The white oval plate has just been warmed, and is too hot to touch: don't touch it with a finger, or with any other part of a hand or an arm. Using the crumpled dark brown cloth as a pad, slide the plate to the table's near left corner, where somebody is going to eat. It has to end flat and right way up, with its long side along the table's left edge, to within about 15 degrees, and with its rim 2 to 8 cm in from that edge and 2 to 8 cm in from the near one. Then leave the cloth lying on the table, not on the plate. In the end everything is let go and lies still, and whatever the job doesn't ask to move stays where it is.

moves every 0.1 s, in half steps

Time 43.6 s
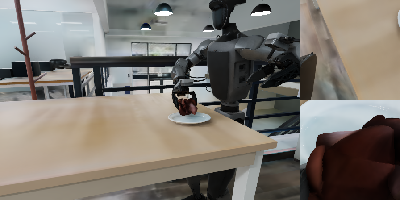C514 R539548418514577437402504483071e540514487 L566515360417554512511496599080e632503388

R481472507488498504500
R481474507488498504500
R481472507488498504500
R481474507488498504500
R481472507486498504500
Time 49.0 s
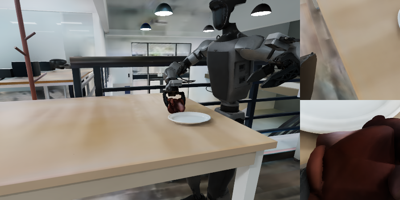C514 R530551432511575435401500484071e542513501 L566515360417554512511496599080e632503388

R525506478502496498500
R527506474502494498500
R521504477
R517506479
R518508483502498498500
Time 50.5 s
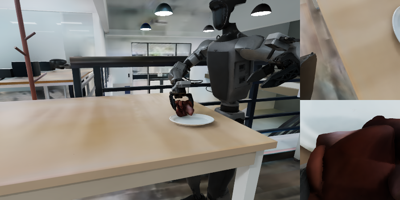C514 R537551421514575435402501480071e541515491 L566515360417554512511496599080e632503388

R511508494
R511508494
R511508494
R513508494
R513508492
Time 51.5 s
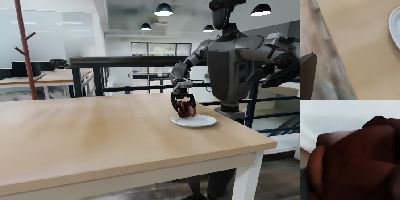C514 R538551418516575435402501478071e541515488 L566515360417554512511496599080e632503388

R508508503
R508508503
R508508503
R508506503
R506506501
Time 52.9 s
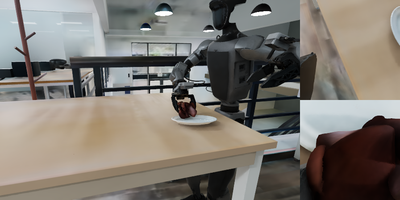C514 R539552418517576437403502477071e541515488 L566515360417554512511496599080e632503388

R486474500
R473480496498496502500
R466486489496492503500
R460490486496490503500
R464494489496492503500
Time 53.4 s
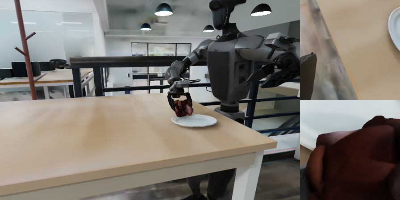C514 R534550418521576438404504472071e538512487 L566515360417554512511496599080e632503388

R474504490496494503500
R484514490497494505500
R492510483497494505500
R499504478499494504500
R503500477501494504500
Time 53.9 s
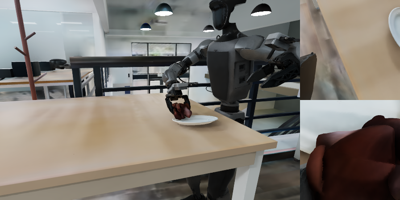C514 R533552416523575439405503468071e538511484 L566515360417554512511496599080e632503388

R505498477501494504500
R505496479499496504500
R503496481498496502500
R500496486
R498496486499496504500
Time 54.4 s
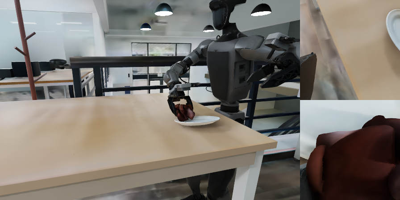C514 R535552412525575440406503465071e538511480 L566515360417554512511496599080e632503388

R502496484
R502496484
R502494486498496502500
R498494488
R500494486
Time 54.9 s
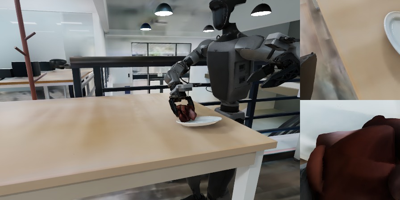C514 R536552410526576440407503463071e538511478 L566515360417554512511496599080e632503388

R500494486
R500496486498496502500
R498496488
R500496488
R500494488
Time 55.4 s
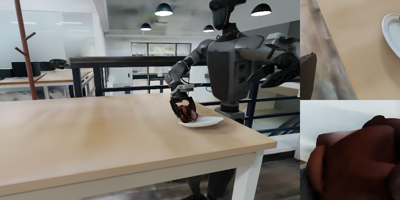C514 R537553408528575441408503461071e539511476 L566515360417554512511496599080e632503388

R502494488499498504500
R500496488499496504500
R500496488
R498496488
R497494492
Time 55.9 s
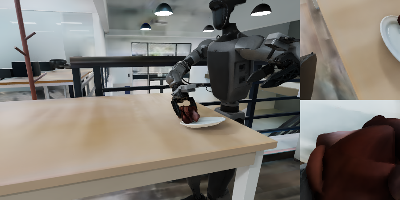C514 R538553406528576441408503460071e539511474 L566515360417554512511496599080e632503388

R495494495
R495494495
R495494495
R495494495
R495496497
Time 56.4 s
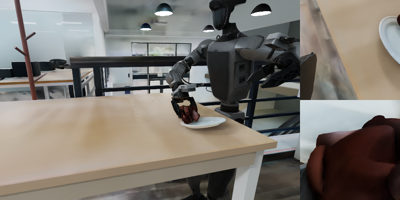C514 R538552406528576441409502459071e539510474 L566515360417554512511496599080e632503388

R498498498
hold
hold
R507498491
R516498482
R521500475500502500500
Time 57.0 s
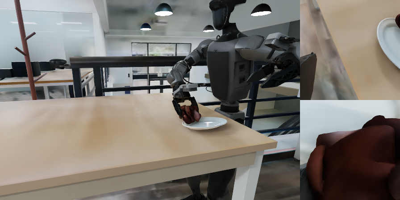C514 R540552404528575440409501459071e539510472 L566515360417554512511496599080e632503388

R523502477
R516504484
R516504484502504498500
R518504483
R520504481
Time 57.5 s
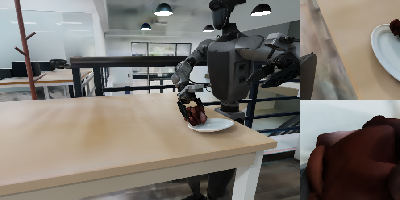C514 R544552399527575440408501460071e541510468 L566515360417554512511496599080e632503388

R518504483
R518504483502504498500
R514502488
R507492495
R504480501
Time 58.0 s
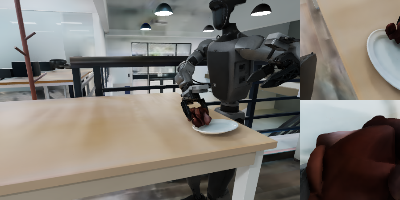C514 R546551396525576440408501462071e543510465 L566515360417554512511496599080e632503388

R503472506
R501466508497500496500
R503462506495498497500
R505464503495498497500
R508476499
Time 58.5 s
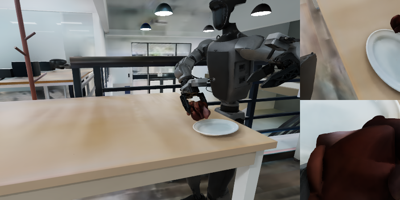C514 R545545397525576439407500462071e541509467 L566515360417554512511496599080e632503388

R506486497
R502492498
R502494498
R502494500
R502494500
R504496497
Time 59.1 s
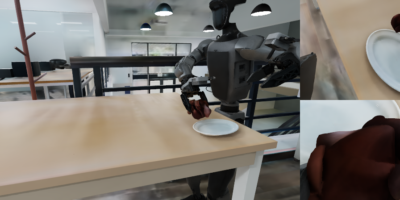C514 R546544397526575439408501462071e541509467 L566515360417554512511496599080e632503388

hold
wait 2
R509500507500504500500
R520502511500508500500
R531504516500510500500
R531506516502510500500
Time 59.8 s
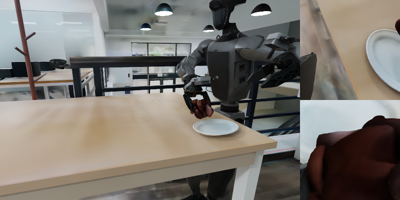C514 R549544399524575438406502466071e542511469 L566515360417554512511496599080e632503388

R531504516502510500500
R531504516500510500500
R530502514500508500500
R528508512500508502500
R528514510500506502500
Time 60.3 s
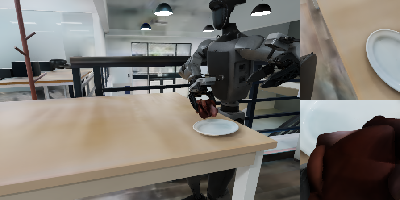C514 R555546402519575437404502473071e545516471 L566515360417554512511496599080e632503388

R528520510500506500500
R530522510502506502500
R532522512502506502500
R525516508
R515518506
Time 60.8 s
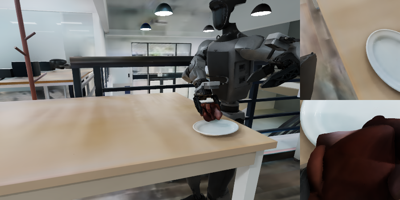C514 R560550405516576437403502478071e550521472 L566515360417554512511496599080e632503388

R510520501
R512516488498502500500
R513512480
R515508476500504500500
R513508476
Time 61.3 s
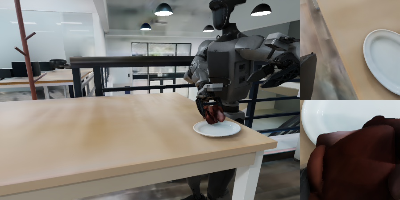C514 R562551401515575436402502479071e552522470 L566515360417554512511496599080e632503388

R513506478502504502500
R510506484
R507496493
R504484499
R503474504
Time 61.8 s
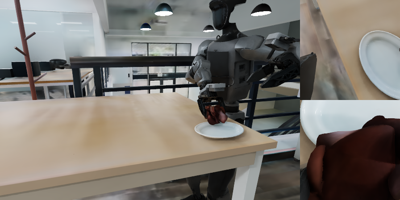C514 R562550399513576437402501482071e553521466 L566515360417554512511496599080e632503388

R503468504496498499500
R503466504
R503470504
R507484503
R510494503
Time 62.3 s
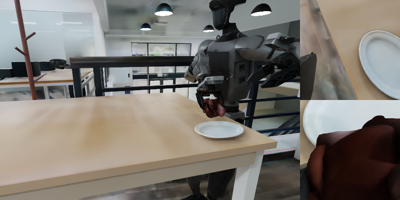C514 R560544399512575435402501482071e551519466 L566515360417554512511496599080e632503388

R510500501e494498503
R510500501
R510500499
R508502499
R504504499
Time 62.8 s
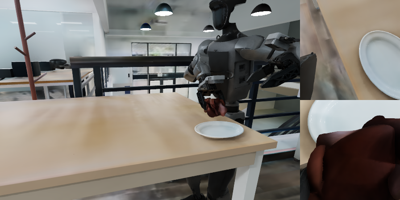C514 R561544399514575435402501481071e551519466 L566515360417554512511496599080e632503388

R504504501
hold
hold
hold
hold
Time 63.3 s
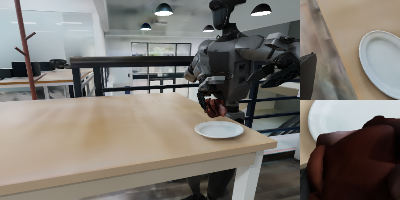C514 R562544399514575435402501481071e551519466 L566515360417554512511496599080e632503388

hold
hold
R493498509
R486500518
R483500525498500498500
R484498527
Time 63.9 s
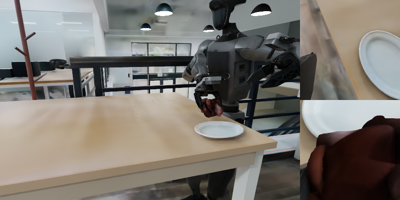C514 R559545403513575436402501481071e549519469 L566515360417554512511496599080e632503388

R483496525
R485494522
R485496524
R490496516
R490496514
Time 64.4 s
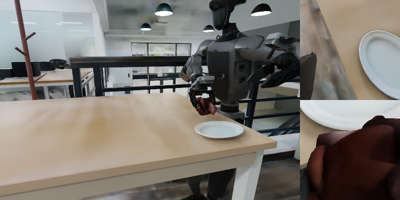C514 R555545408513575435402501481071e546519476 L566515360417554512511496599080e632503388

R486496518496500499500
R479498525e479488537
R481496525e479486537
R485494522
R487494520
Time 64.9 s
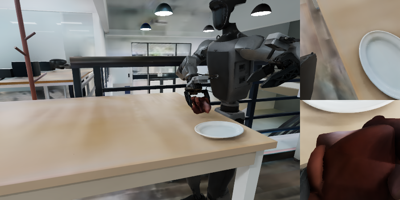C514 R551545414513574434402501481071e543518483 L566515360417554512511496599080e632503388

R483496523
R488496514
R488500514
R486502516496500499500
R481506521
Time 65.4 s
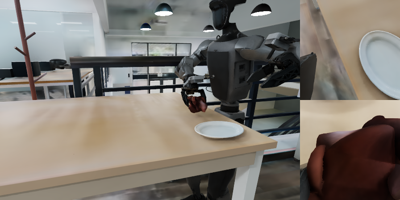C514 R549546419515573434402502481071e542517489 L566515360417554512511496599080e632503388

R482506519
R482504515
R484504514
R484504514
R484504512
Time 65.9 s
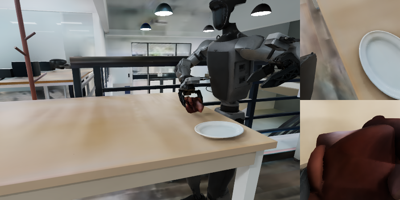C514 R547547422516573433402502480071e542516494 L566515360417554512511496599080e632503388

R485506510
R487508508
R485510508
R485508508
R485508508
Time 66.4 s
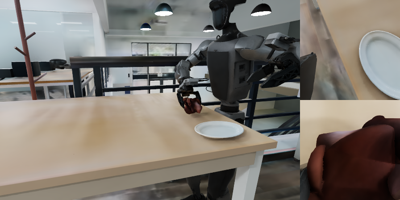C514 R546549424516572433402502480071e542515496 L566515360417554512511496599080e632503388

R487508508
R487508506
R487508506
R487508508
R487508508
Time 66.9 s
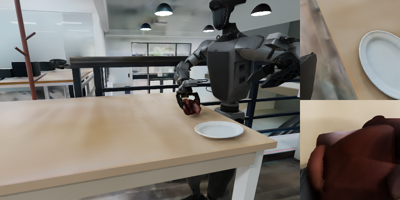C514 R545551425516572433402503480071e543515498 L566515360417554512511496599080e632503388

R487508508
R487508506
R485508508
R485506508498502502500
R487506508
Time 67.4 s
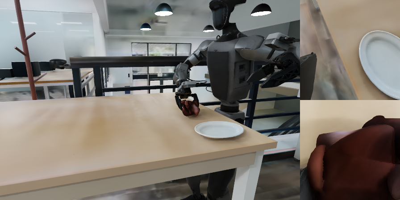C514 R544552426516572432402502480071e543515499 L566515360417554512511496599080e632503388

R490502503
R490502501
R490500503
R490500503
R492500501
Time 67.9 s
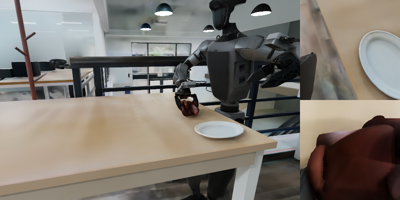C514 R544553427515572432402502480071e544515499 L566515360417554512511496599080e632503388

R494500501
R494500501
hold
hold
hold
R500500500500500500514
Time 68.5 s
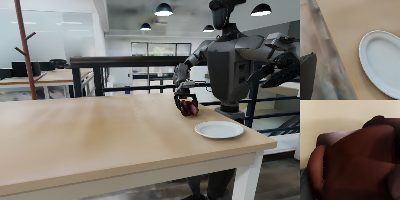C514 R543553427515572432402502480072e544515500 L566515360417554512511496599080e632503388

R500500500500500500509
R497504510500500500506
R495510521
R496514529
R499510520
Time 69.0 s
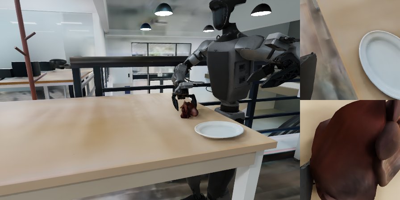C514 R542554430514572432402501481079e544515503 L566515360417554512511496599080e632503388

R501498518
R501486520
R499480524
R503476522
R503476522
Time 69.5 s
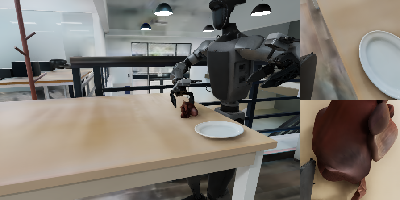C514 R540551435513572432402500481079e545512507 L566515360417554512511496599080e632503388

R503476522
R503480520
R504476514
R505472507
R505468505
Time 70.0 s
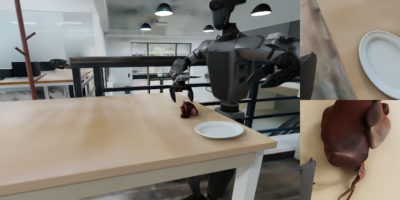C514 R540546439514572432402501481079e545509511 L566515360417554512511496599080e632503388

R503466504
R503466504
R503466504
R503466506
R501468506
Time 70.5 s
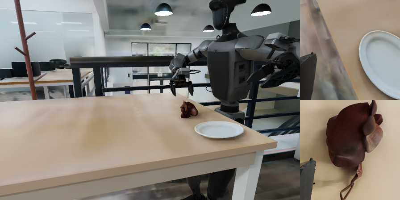C514 R539538439514572432402501481079e543506511 L566515360417554512511496599080e632503388

R503478504
R503490504
hold
hold
hold
hold
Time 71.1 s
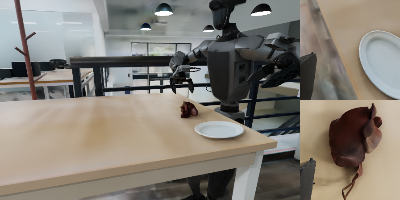C514 R540536440514572432402501481079e543505511 L566515360417554512511496599080e632503388

hold
hold
hold
hold
hold
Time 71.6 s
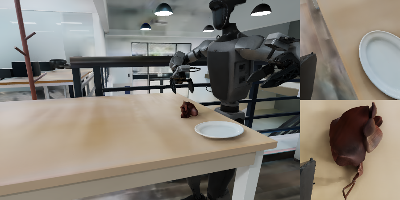C514 R540536440514572432402501481079e543505512 L566515360417554512511496599080e632503388

hold
hold
hold
hold
hold
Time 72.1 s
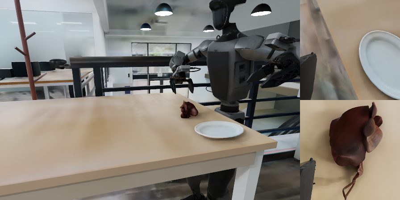C514 R540536440514572432402501481079e543505512 L566515360417554512511496599080e632503388

done
